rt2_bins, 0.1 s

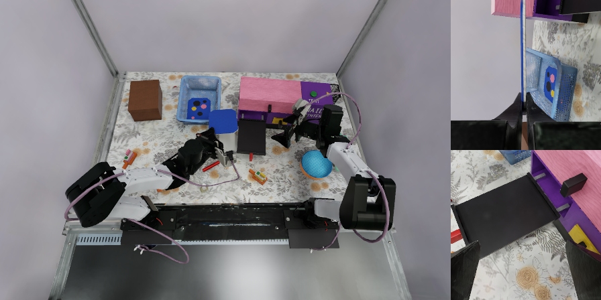R 316 -192 166, 52 79 -31, 83 -55 0, 92. L 295 65 174, 80 -57 -19, -29 -8 -95, 4. Camera -193 41 940, 47 -2 -88, -1 -100 2

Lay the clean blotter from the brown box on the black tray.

0 128 128 128 128 128 128 0 128 121 123 134 126 125 255
